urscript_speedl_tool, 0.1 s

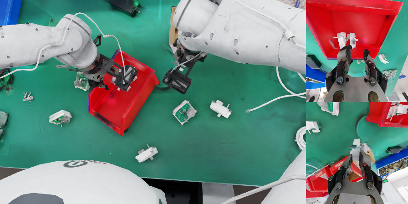R -60 693 293, -22 97 9, -84 -23 50, 20. L -317 716 245, 0 99 -10, -49 -9 -87, 33. Camera 850, -22 95 22, 97 23 0

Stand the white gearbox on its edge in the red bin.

speedl(in_tool([0.082, 0.073, -0.041, -0.31, 0.02, 0.63]), a=5) # right
rq_move(255) # right
speedl(in_tool([-0.082, 0.100, -0.024, -0.56, 0.00, -0.41]), a=5) # left
rq_move(171) # left
